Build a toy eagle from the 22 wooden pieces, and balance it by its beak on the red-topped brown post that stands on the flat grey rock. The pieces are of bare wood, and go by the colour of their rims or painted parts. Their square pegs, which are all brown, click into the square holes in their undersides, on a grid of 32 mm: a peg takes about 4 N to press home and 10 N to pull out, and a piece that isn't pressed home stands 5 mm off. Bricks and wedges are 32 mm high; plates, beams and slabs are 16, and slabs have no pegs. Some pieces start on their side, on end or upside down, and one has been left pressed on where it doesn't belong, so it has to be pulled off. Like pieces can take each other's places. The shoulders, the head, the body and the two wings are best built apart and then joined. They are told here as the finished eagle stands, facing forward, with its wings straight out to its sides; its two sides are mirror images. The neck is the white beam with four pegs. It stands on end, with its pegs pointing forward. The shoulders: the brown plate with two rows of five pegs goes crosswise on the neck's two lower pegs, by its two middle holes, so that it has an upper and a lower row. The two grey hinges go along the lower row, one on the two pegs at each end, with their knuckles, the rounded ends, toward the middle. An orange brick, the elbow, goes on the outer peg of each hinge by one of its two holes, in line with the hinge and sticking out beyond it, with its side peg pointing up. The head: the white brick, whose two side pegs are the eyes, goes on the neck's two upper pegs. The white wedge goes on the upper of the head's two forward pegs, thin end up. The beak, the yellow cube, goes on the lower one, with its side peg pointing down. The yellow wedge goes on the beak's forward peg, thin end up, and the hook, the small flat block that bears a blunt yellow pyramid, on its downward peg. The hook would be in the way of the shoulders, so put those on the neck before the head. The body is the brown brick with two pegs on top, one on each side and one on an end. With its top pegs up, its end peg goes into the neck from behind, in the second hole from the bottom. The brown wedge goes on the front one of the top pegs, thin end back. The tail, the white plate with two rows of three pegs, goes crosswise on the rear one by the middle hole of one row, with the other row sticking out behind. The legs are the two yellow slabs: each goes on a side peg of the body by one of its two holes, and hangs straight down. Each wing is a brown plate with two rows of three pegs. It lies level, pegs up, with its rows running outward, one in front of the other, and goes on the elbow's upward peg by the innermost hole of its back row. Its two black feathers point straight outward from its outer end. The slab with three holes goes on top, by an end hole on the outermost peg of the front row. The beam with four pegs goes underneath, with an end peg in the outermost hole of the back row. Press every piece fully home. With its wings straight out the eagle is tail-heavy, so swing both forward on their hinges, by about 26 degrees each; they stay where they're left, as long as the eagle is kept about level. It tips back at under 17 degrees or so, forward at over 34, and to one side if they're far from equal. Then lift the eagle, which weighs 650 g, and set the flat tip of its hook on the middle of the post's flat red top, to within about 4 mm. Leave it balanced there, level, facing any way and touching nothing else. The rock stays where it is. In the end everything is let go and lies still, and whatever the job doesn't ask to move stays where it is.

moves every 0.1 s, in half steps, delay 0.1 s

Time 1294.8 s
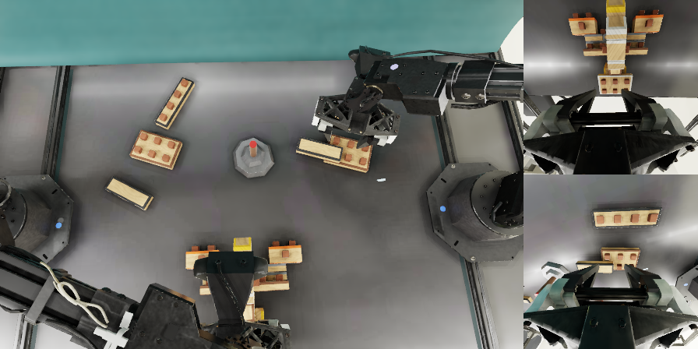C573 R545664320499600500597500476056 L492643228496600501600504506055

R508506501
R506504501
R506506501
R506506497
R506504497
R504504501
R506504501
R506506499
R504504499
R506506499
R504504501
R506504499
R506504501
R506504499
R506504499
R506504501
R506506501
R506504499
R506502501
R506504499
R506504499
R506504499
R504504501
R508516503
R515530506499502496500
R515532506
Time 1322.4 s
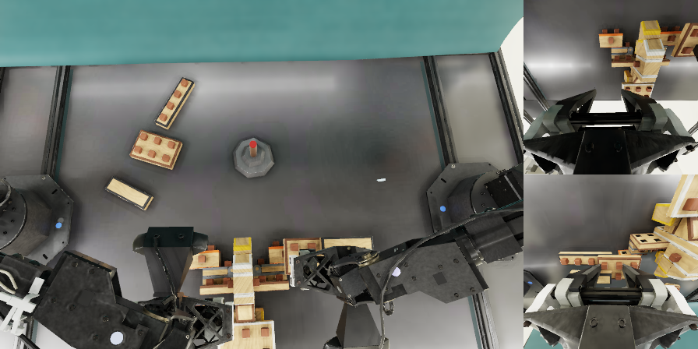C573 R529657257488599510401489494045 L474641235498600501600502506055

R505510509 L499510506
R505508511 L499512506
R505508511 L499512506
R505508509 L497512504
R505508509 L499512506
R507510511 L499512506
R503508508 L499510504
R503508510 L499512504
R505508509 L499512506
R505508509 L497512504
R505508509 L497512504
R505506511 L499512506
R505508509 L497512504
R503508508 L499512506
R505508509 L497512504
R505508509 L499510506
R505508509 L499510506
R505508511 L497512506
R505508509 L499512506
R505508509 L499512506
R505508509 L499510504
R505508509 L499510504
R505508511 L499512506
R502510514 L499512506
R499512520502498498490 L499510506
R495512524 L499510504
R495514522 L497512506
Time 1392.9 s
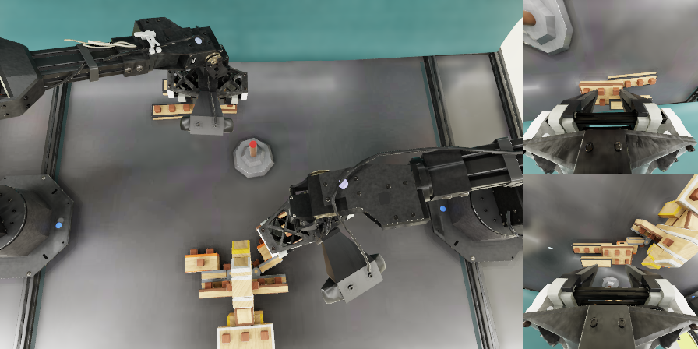C573 R519647272502600499414501450060 L473666341487599508401487493045

L495480505490496483490
L499480504492498483490
L502478502494500485490
L502480500496500487490
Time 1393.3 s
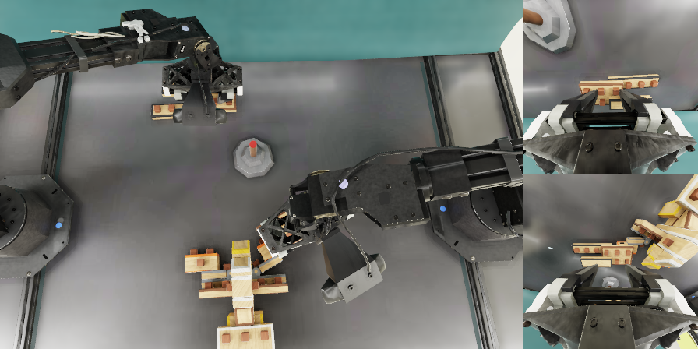C573 R519647272502600499414501450060 L472666342496600500400496493045

L505482497497500492490
L507480495
L507482495
L509480495
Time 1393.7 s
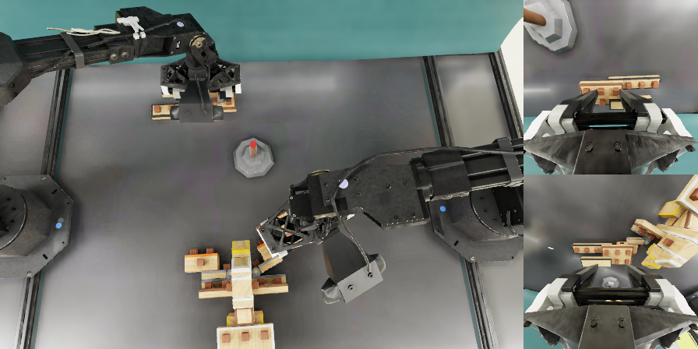C573 R519647272502600499414501450060 L472666342497600498400497493045

L509482495
L508480497
L500500500500500500490
L500500500
hold
L500496498
hold
L500496500
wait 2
L500496500
hold
L502496498
L502496500
L502496498
hold
L502496498
L501496496
L502496500
L502494498
hold
L500500500
L500502500
L500508498
L497516495
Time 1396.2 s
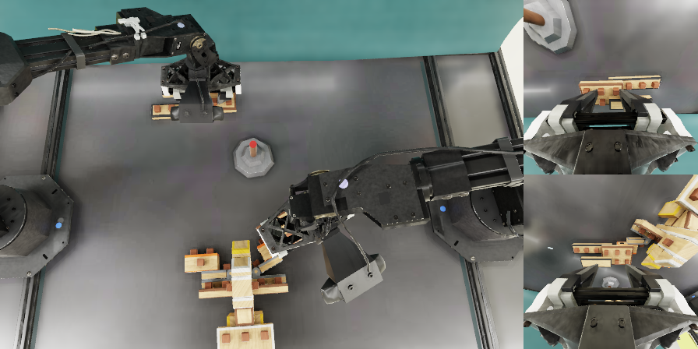C573 R519647272502600499414501450060 L472667342497600498400497493045

L498510498
L497518494
L495522495497500504490
L500500500500500500490
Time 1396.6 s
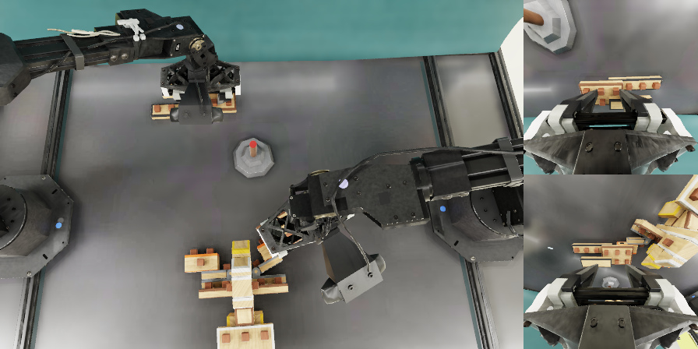C573 R519647272502600499414501450060 L472667342498600499400498493045

hold
L498504498
hold
L500486474
L501472452
L508450408
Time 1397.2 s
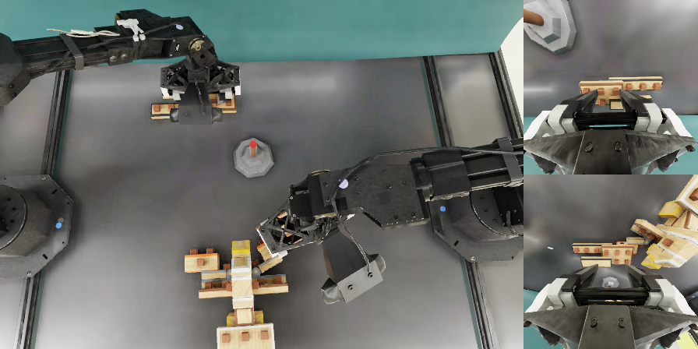C573 R519647272502600499414501450060 L472667341498600499400498493045

L520434371502502498490
L526426352506504497490
L525436348506504497490
L517448349508502497490
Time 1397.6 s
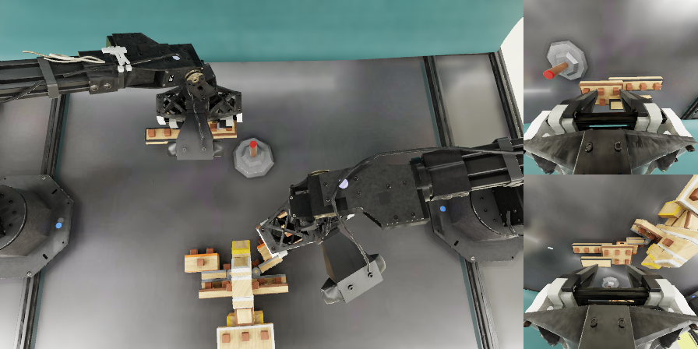C573 R519647272502600499414501450060 L474659320496600500400496492045

L508456350508502497490
L498460350509500495490
L490462351511500493490
L476466353509502491490
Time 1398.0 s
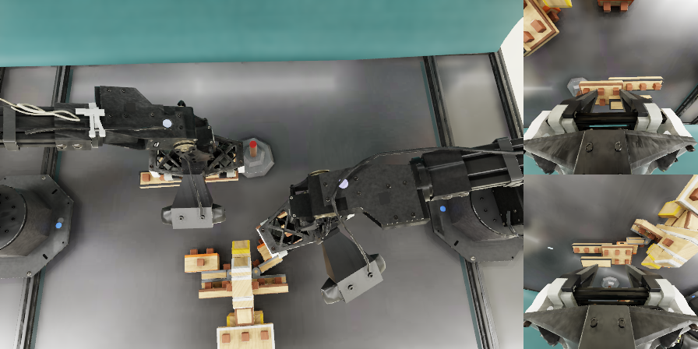C573 R519647272502600499414501450060 L475653291498600506400498491045

L467468354509504491490
L455468359508502489490
L446472361508502487490
L438478375506502487490
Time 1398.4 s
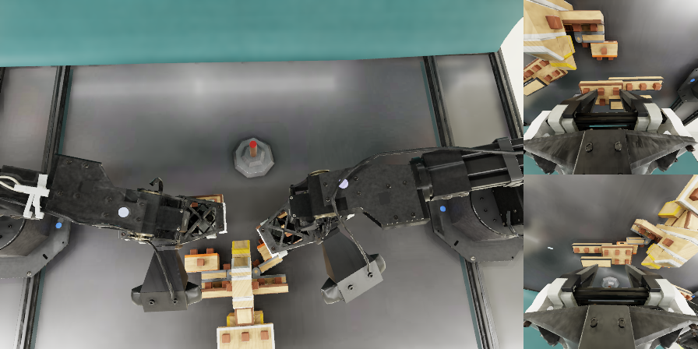C573 R519647272502600499414501450060 L469649270502599511400503490045

L435486384504502486490
L455512429501502490490
L473538464501502494490
L491546495
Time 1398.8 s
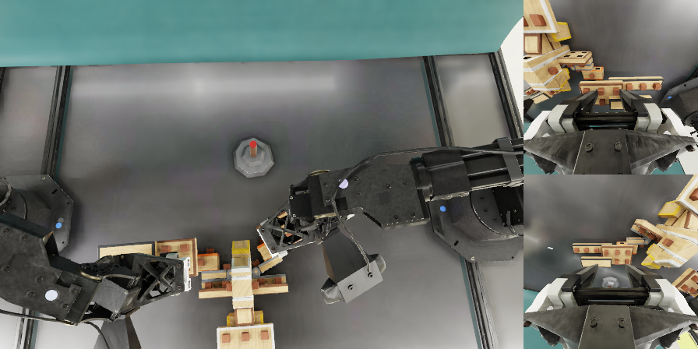C573 R519647272502600499414501450060 L459649252508599514401509492045

L501542504
L503536505
L503532508
L503522508
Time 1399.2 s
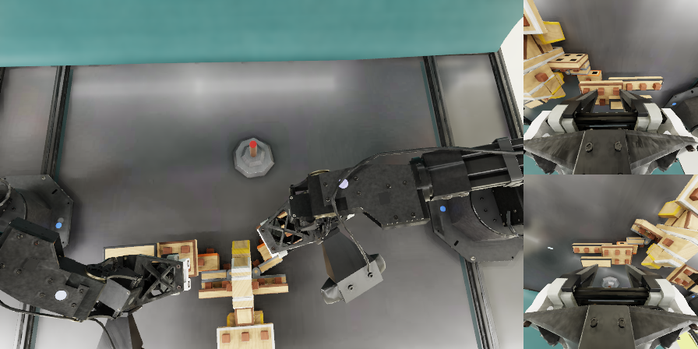C573 R519647272502600499414501450060 L459656253510599514401511492045

L501518506
L502510502
L500508502
L502504502
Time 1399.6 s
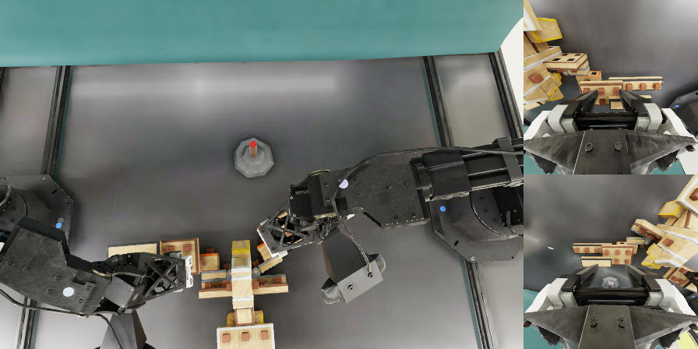C573 R519647272502600499414501450060 L459658254510599514401511492045

L502502502
hold
L502504502
hold
hold
L502504500
L502504502
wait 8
L505498495
L511498491500502498490
L514496488
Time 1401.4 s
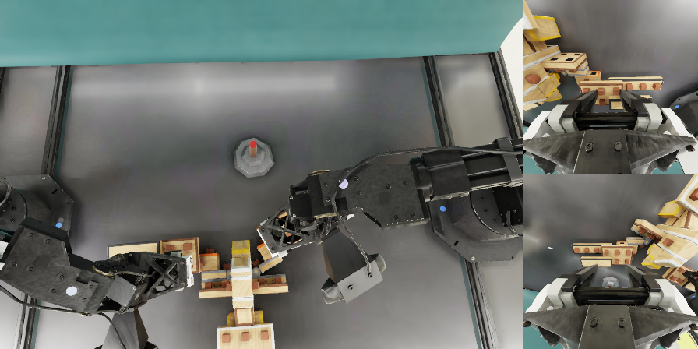C573 R519647272502600499414501450060 L459659254509599514401510491045

L518492486
L516496488
L511498493
L510498497
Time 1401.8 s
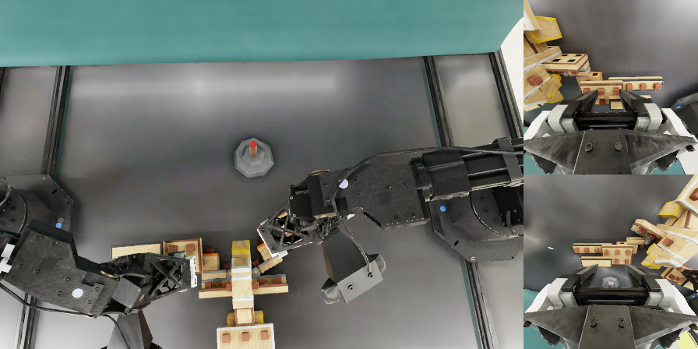C573 R519647272502600499414501450060 L460659254509599515401510491045

L512500502
L510504501
L510504503
L506508501
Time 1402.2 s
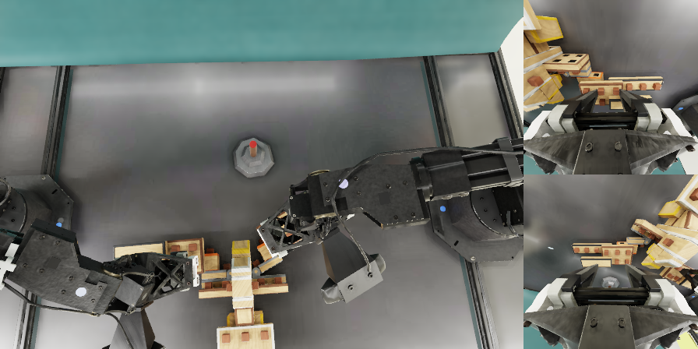C573 R519647272502600499414501450060 L461660254510599514401511491045

L502506498
L502506500
L498510500
L500508500
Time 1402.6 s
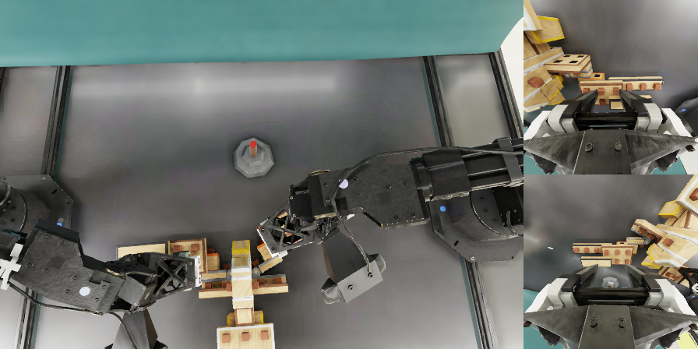C573 R519647272502600499414501450060 L462661254510598514401511492045

L498508500
L498508502
L496508499
L498506500
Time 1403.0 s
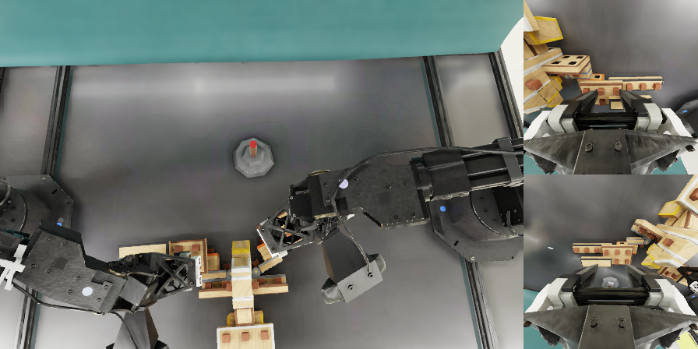C573 R519647272502600499414501450060 L462662254510598514401511492045

L498506500
L496508501
L500500500
L500500500
L500498498
L498498500
L498496498
L498494498
L499492496
L501492496
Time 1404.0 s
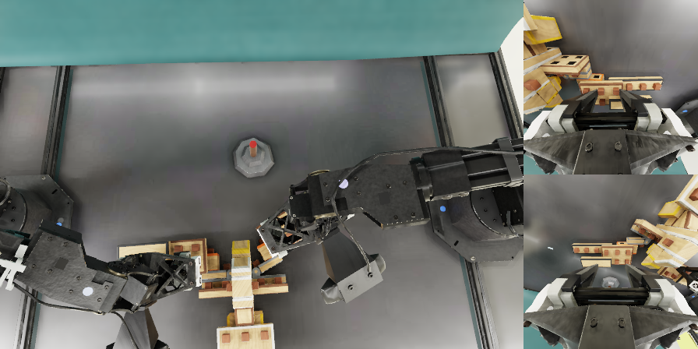C573 R519647272502600499414501450060 L461662254510598514401511492045

L501492494
L503492494
L505492495
L504492501
L503494506
L505498509
L502500512
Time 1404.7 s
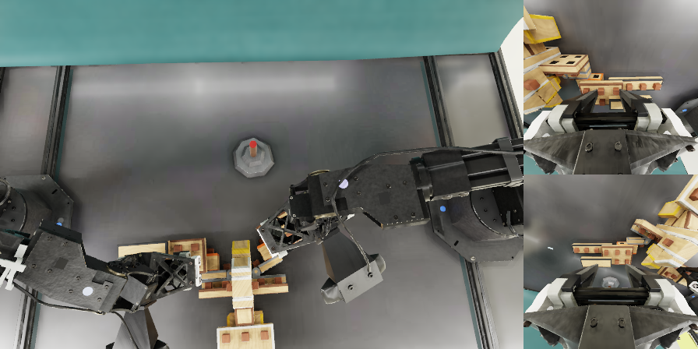C573 R519647272502600499414501450060 L461662254509598515401511492045

L504500513
L503502506
L506502503499500496490
L506508501
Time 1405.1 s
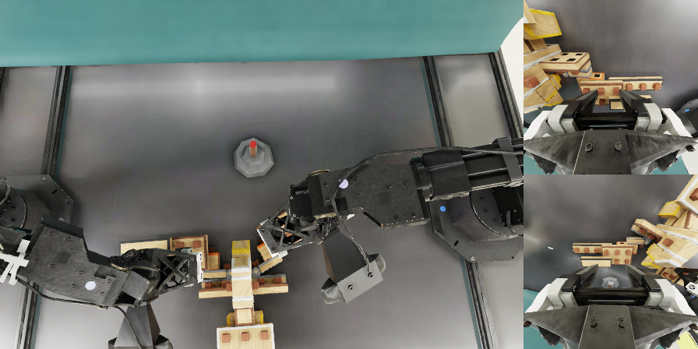C573 R519647272502600499414501450060 L462662256510599514401511492045

L508506501
L510502501
L510502501
L508500501498500502490
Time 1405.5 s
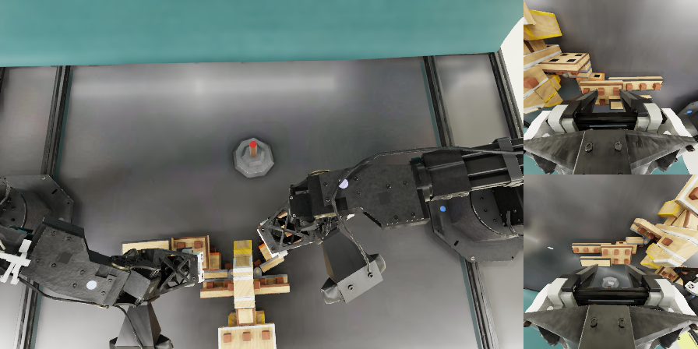C573 R519647272502600499414501450060 L463663256511598514401512492045

L508498503495502503490
L508494503493500505490
L508494501491500507490
L508494503491500509490
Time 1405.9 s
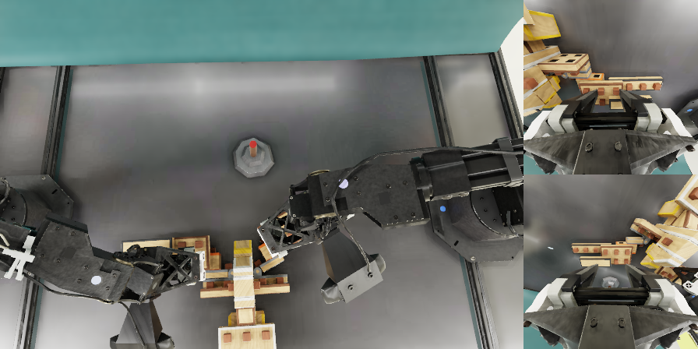C573 R519647272502600499414501450060 L463663256508599511401509493045

L508498503489500509490
L508496503489498509490
L508496501489498507490
L510496503489498507490
